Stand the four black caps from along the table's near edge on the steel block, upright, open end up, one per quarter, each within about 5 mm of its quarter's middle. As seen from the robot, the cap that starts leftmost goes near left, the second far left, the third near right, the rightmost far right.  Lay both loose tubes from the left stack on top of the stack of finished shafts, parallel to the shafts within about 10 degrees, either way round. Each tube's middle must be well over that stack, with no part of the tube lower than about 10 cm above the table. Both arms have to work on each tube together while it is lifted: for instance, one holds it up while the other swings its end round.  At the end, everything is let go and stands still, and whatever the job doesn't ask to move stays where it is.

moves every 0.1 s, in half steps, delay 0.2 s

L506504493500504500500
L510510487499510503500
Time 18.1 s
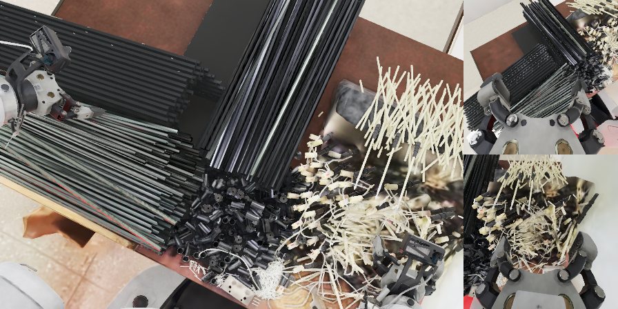C576 R591746261537557573590496457121e536740150 L434710337568558545554501416120e373715245

L522522469497522503492e466464491
L529532457496530506492e454450489
L532544447494534511489
L534544446494536511493
L536540447496538511490e472454512
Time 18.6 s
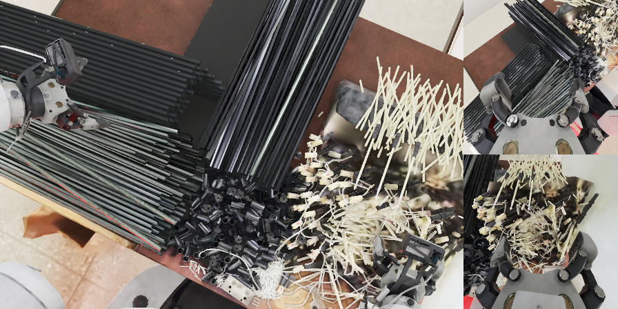C576 R591746261537557573590496457121e536740150 L439714330573561532539502408113e368709244

L536540447495536509493e470450515
L535544446496536511490
L535544446498536510493
L535540446499538509490
L538536447499538509493e494470537
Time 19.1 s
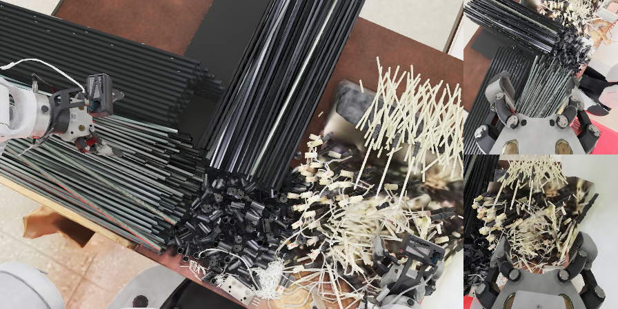C576 R591746261537557573590496457121e536740150 L449724317574567506507501400099e363700248

L539536449499538509489e491452545
L535540446500538511492
L532544443501538513490e488386568
L530546439499540513493
L529544442498538512490
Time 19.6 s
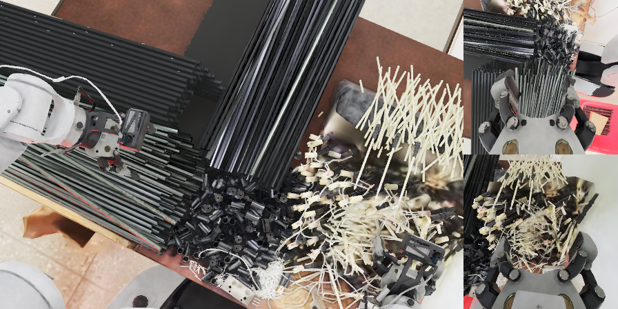C576 R591746261537557573590496457121e536740150 L459732304567572484475503403085e361687259

L527540447500538511493
L525536452504538509491
L524534455504538509494
L519536457504538509491
L514540457504538509494
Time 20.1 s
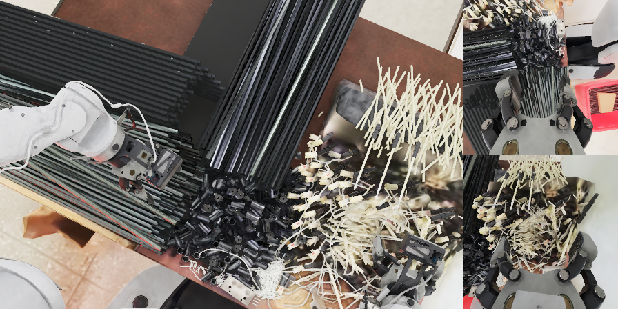C576 R591746261537557573590496457121e536740150 L467742291553577465444501417072e368666278

L514540457503538507492
L515536459503538507494
L515534463505538507492e596464546
L515532463504538505495e597470539
L509532466505538507493
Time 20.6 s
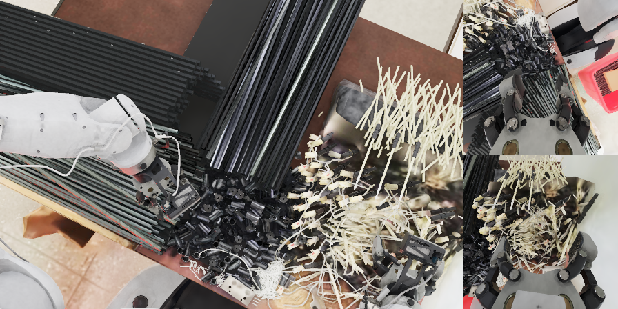C576 R591746261537557573590496457121e536740150 L472750281535581454420501440060e389649294

L512532467504538505495
L513530468505538502493
L511530469505538502495
L509528470505538502493e584496512
L509528470504538500495e584494508
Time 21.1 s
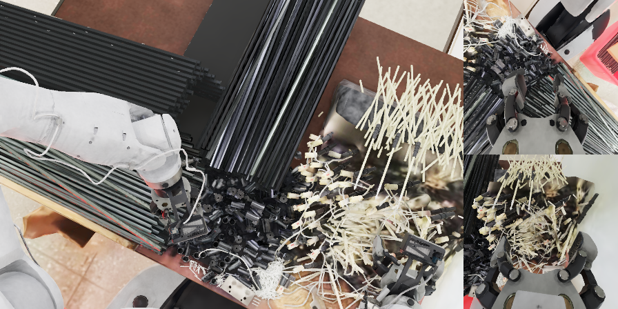C576 R591746261537557573590496457121e536740150 L475758273515585449404500471051e410646301

L504528474505538502493
L502528475503538503495
L506526473504538500494
L506526473504538498500
L505526472504538498494
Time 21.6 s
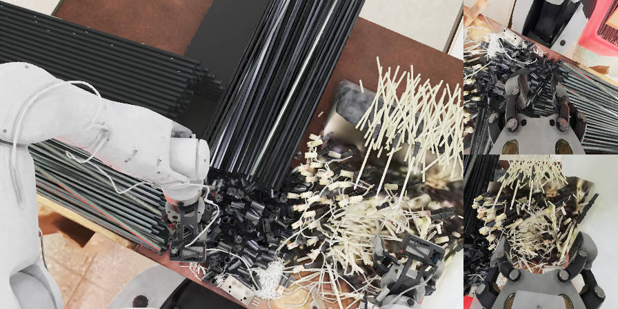C576 R591746261537557573590496457121e536740150 L476764266497587451400499504041e428646302

L506528473504536498495
L506526473504538498493
L504526474504538498500e569508483
L504528474502538499495e569510479
L501530478503538501500
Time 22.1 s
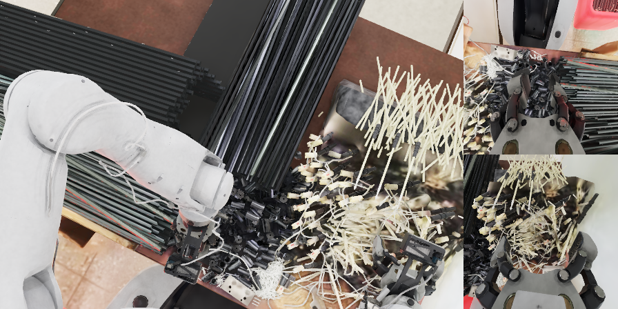C576 R591746261537557573590496457121e536740150 L477771260483589458407500537033e443649301

L502534480504538498495
L501534478501538497500
L500536480500536500500
L498534486500530500500e555516470
L498528490500524500500e546510471
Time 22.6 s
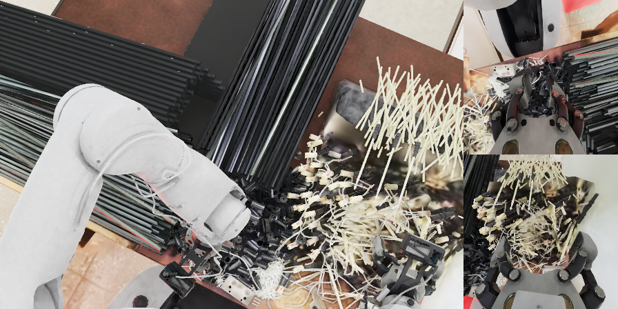C576 R591746261537557573590496457121e536740150 L478779255472590468425500566027e458653295

L497522497503518501500
L498520496502514499500
L497516497500512500500
L497514497500510500500
L499512498500508500500e526500480
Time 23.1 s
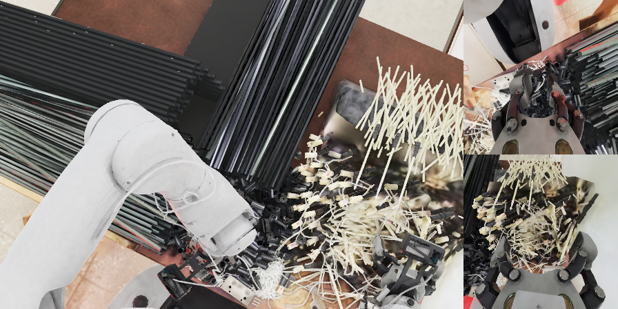C576 R591746261537557573590496457121e536740150 L477785253467591474438500578027e467656290

L498510496e525498478
L499508503501506502500
L499510503501508502500
L500508500500506500500
L499504498
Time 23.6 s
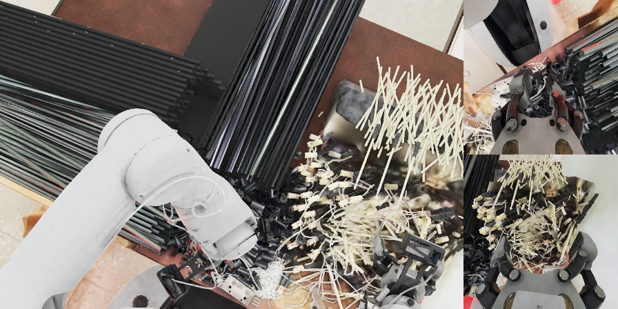C576 R591746261537557573590496457121e536740150 L477787252465590476443500582027e471657287

hold
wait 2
L501504502500506500500
L500508504500512500500
L500508504500514500500
L500508504500514500500
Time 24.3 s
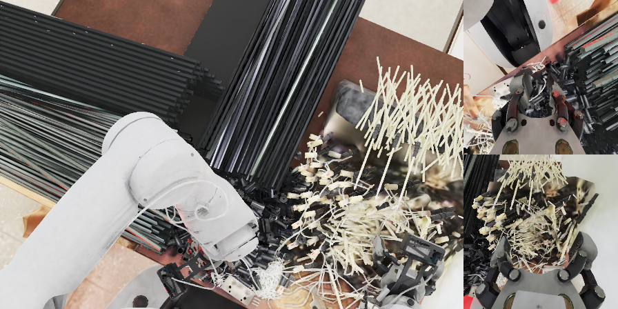C576 R591746261537557573590496457121e536740150 L477788253464591478447500585027e473658286

L500510504500514500500
L500510504500516500500
L500508504500514500500
L502508504500512500500
L500508504500514500500
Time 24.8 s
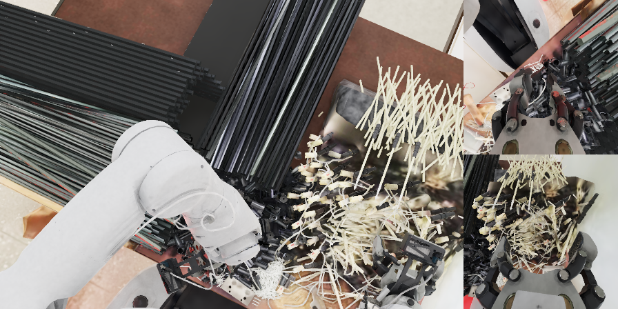C576 R591746261537557573590496457121e536740150 L477790254462591482458500591027e476659283

L500508504500514500500
L500510504501514502500
L501510506501516502500
L501506502500510500500
L501506502500508500495e496510506
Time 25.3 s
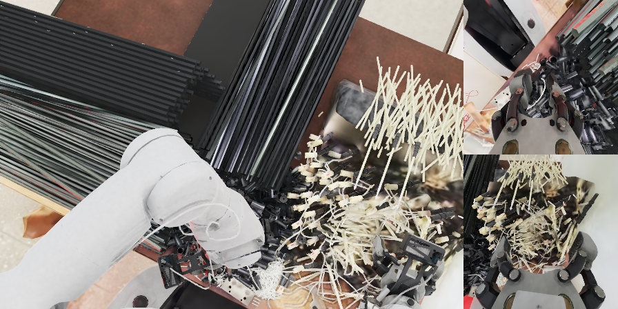C576 R591746261537557573590496457121e536740150 L477793255459591488470500595027e478660280

L500508504500512500495e496512506
L501510502500512500500
L502508504500512500500
L502508504498514501500
L500508504500512500500
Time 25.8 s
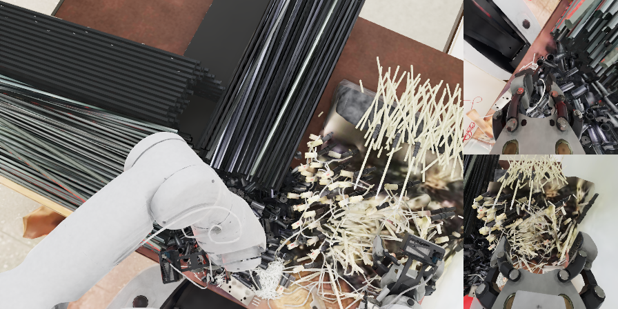C576 R591746261537557573590496457121e536740150 L477794257458591492480499598023e479663280

L501510502500508500500
L500510500e493516509
L500510500e492518512
L499510498500500500500
L500510500
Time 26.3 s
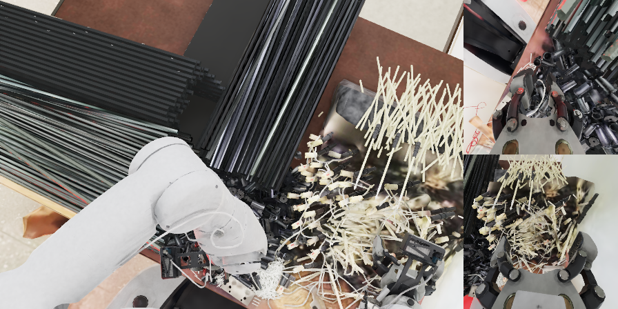C576 R591746261537557573590496457121e536740150 L477797257458591495488500599023e480665279

L500510500
L500512500
L500512500
L500510500
L500510500
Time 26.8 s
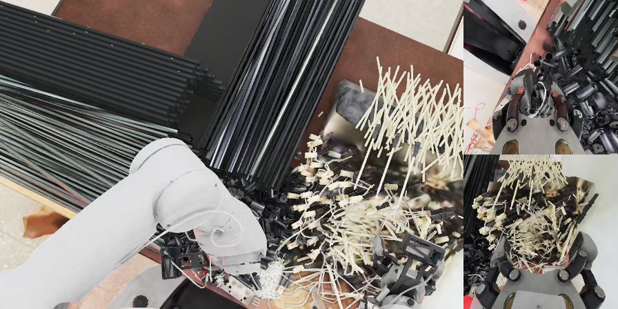C576 R591746261537557573590496457121e536740150 L477799257458590495488500599023e480668279

L500510500
L500512500
L500510500e493514505
L502510499e493514505
L501510497
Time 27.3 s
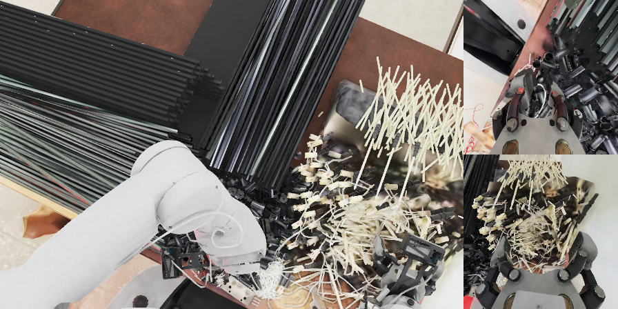C576 R591746261537557573590496457121e536740150 L477802257458590496488499599023e480670279

L500510500
L500508500
L499506503
L500500500
L500500500
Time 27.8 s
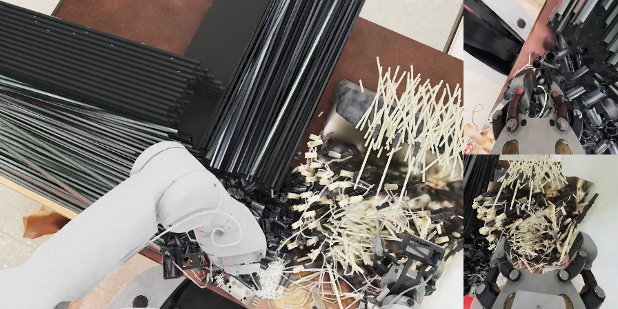C576 R591746261537557573590496457121e536740150 L477803257458590495488500599022e479672279

hold
hold
L500500500500500500487
L500500500500500500487
L500500500500500500491
L500500500500500500493
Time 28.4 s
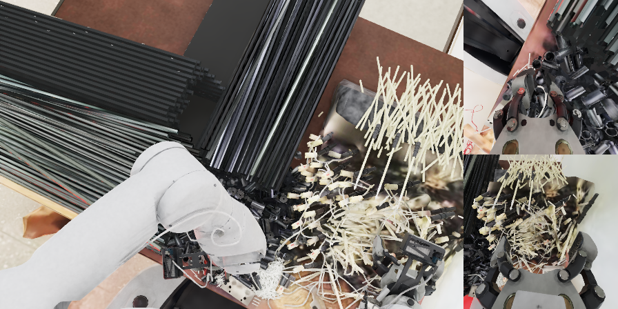C576 R591746261537557573590496457121e536740150 L477804257458590495488500599018e479672279

L500500500500500500493
L500500500500500500493
L496496500
L491490499
L494478501
L498468501
L501446502
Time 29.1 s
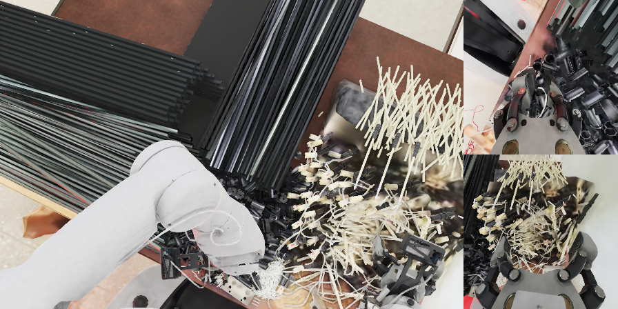C576 R591746261537557573590496457121e536740150 L476802257457590495488500599017e479671280

L501430502
L507452497500494500490
L513480490500486500490
L524494479500474500504
L534494472500466500500
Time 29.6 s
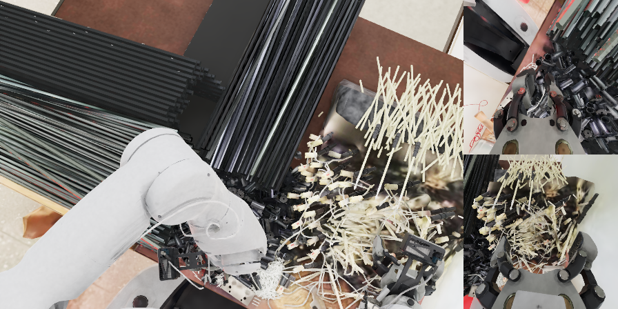C576 R591746261537557573590496457121e536740150 L477792257458590494486500599017e477662281

L539494468499462498490
L540494467499462498490
L540496467500462500504
L540496466500460500500
L540496466499460498490e502504499
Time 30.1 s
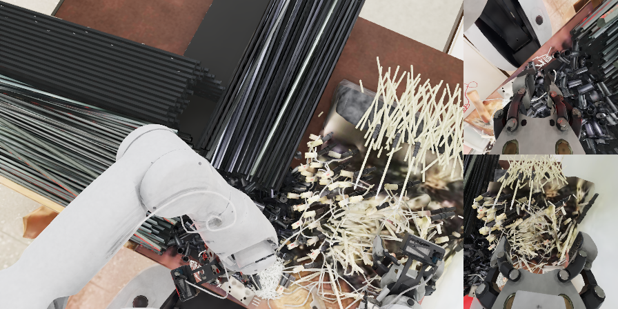C576 R591746261537557573590496457121e536740150 L485790249461590482456499590017e475664284

L540496467499462498490e505500496
L540498472502464499504
L539498470500462500500
L538498466498462501490
L539500468500462500490e509498490
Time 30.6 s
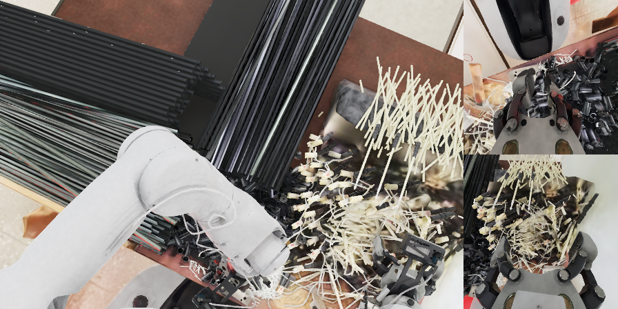C576 R591746261537557573590496457121e536740150 L495789241470591470428499569017e475666284

L537502469499464498504e517492484
L531504480502472499500
L524502485500476500490
L516508487500484500490
L508514492500492500504e516498482
